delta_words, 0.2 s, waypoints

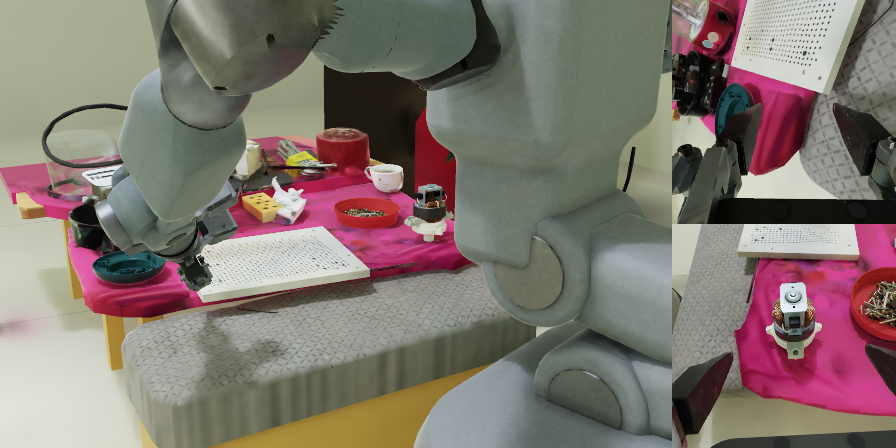R 234 355 1409, -62 71 -33, -47 0 88, 99. L -215 416 1060, -4 58 82, 53 70 -47, 55. Camera 488, 0 31 95, 100 1 0

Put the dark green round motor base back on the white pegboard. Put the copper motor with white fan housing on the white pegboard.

R right 0 open 1 L left 20 up 14 away 20 tipnear 5 ccw 6 tipright 8 open 3
